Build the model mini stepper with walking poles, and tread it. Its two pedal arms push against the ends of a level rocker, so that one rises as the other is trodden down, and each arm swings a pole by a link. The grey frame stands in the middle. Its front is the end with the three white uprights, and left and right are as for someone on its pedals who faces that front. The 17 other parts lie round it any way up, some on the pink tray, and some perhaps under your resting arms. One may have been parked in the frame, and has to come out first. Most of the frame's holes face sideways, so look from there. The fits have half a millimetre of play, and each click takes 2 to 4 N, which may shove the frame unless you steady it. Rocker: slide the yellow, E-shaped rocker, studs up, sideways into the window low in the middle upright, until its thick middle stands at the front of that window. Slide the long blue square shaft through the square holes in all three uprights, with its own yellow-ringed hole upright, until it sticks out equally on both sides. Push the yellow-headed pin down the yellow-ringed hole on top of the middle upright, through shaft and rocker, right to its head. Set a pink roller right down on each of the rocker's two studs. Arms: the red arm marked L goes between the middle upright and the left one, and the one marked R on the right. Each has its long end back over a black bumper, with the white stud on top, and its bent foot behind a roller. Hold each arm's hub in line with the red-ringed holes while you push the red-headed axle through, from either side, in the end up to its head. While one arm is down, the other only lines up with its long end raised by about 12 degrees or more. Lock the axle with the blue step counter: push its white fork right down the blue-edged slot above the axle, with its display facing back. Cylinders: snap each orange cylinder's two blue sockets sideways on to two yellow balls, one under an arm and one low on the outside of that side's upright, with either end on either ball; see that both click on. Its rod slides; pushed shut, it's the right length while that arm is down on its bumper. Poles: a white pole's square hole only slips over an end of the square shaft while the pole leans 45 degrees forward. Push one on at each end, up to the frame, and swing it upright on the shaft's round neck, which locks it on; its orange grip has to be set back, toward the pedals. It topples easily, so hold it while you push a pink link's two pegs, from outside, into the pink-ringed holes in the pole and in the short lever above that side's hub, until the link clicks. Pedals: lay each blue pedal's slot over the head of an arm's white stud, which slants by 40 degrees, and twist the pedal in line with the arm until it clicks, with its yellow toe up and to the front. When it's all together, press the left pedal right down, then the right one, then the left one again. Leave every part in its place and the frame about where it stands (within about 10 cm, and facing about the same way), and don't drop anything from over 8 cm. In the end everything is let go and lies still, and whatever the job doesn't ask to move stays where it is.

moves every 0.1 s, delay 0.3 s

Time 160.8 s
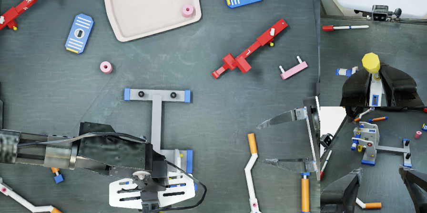C588 R551671238409538485483501599058 L502682206510584447401504488003

L499495508496500499500
L499496509496500499500
L499495509496500499500
L499495509496500499500
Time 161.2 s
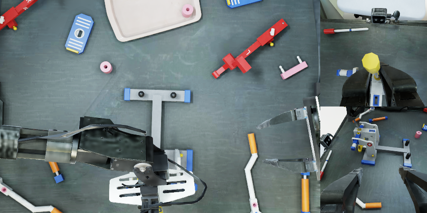C588 R551671238409538485483501599058 L502681207509582443401504490003

L499495509496500499500
L499496509496501499500
L499495509496500499500
L500495509496500499500
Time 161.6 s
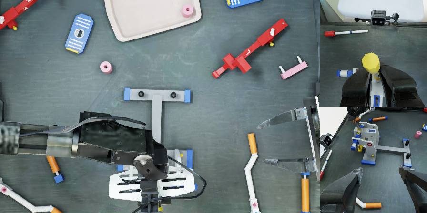C588 R551671238409538485483501599058 L502681207509579439401505491003

L499496508496500500500
L497497505496501500500
L496497502495502500500
L496498501495502500500
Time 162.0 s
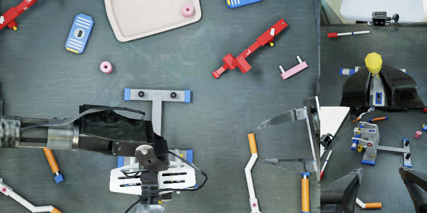C588 R551671238409538485483501599058 L503680209510576436401506492003

L496499502495501501500
L496499501496501501500
L496501501
L496502500
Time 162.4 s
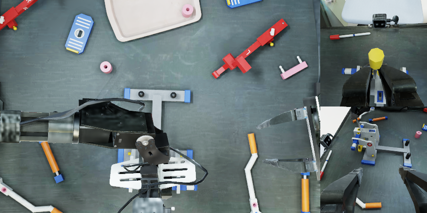C588 R551671238409538485483501599058 L503678210510574433401508493003

L496502500
L497501500
L498501501
hold
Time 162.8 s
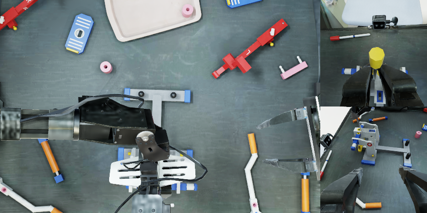C588 R551671238409538485483501599058 L503678210510572432400507493003

hold
hold
hold
hold
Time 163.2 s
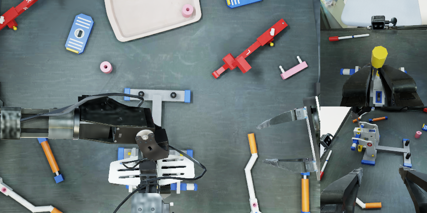C588 R551671238409538485483501599058 L502679210509572431400507493003

hold
L500500500
L500501500499500500500
L499502500498500500500
hold
L500501499498500500500
L500502499498500500500
L500503499497500500500
L501503498
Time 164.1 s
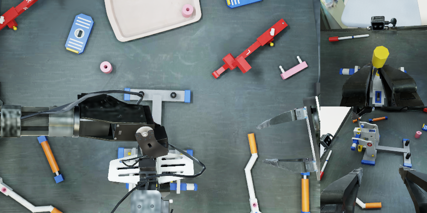C588 R551671238409538485483501599058 L502679210509570430400507493003

L501503499
L500503499498501500500
L500503499
L499503499497500500500
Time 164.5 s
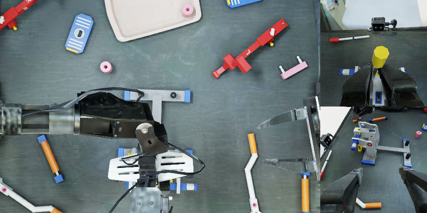C588 R551671238409538485483501599058 L502679211510569428400507493003

L499502499
L500502499497500500500
L500502500
L500502499498501500500
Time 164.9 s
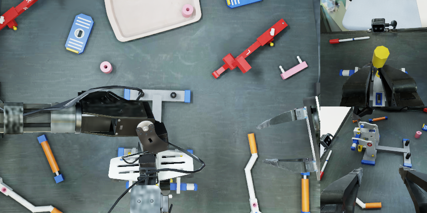C588 R551671238409538485483501599058 L502679210510567426400507493003

L500502500498501500500
L500501500497501500500
L499501500
L499501500498500500500
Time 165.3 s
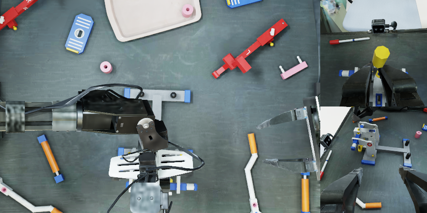C588 R551671238409538485483501599058 L502680210510565425400507493003

L500502499498500500500
L499502499497500500500
L500502499
L499505500
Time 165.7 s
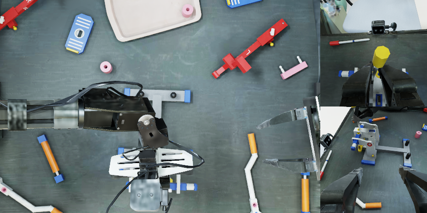C588 R551671238409538485483501599058 L502680211510563423400507493003

L499507499498501500500
L500511499
L499514499
L499516498
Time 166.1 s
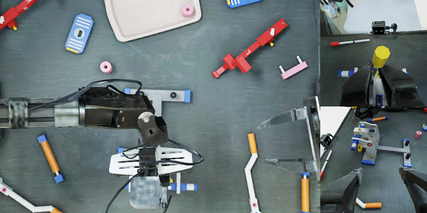C588 R551671238409538485483501599058 L502681211510562422401508493003

L498517499
L498519498
L497519498
L497520498
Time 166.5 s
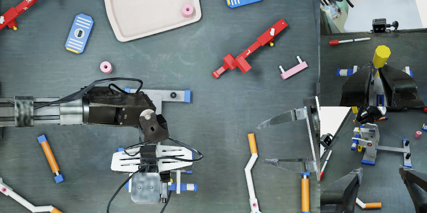C588 R551671238409538485483501599058 L503685211511561421401508493004

L496520497
L495521496
L495524496
L495528496502502503500
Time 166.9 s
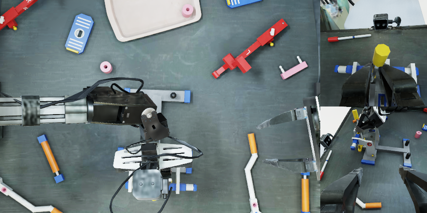C588 R551671238409538485483501599058 L504689212512560421401509492004

L495533497502502503500
L494533498503501503500
L493537499504501504500
L492540499504502505500
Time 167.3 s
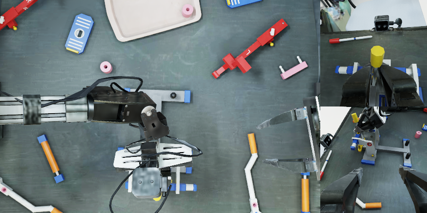C588 R551671238409538485483501599058 L504689211513558419401511491003

L493542500505502505500
L492542501505502505500
L492544502505502505500
L491547503506501506500
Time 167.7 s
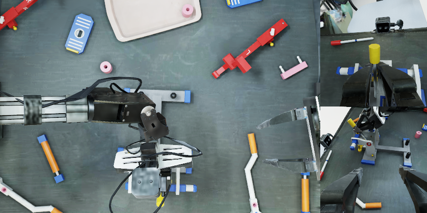C588 R551671238409538485483501599058 L505689210514556418401512491003

L491550504506501506500
L491551504506502507500
L488549503506502508500
L500500500500500500500
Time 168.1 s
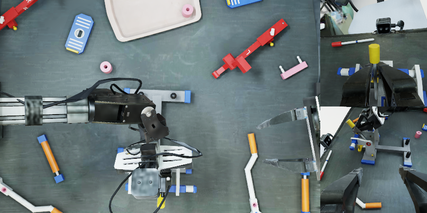C588 R551671238409538485483501599058 L505690210516555418401514491003

L500500500500500500500
L499500499
L498501499
L498496499500501501500
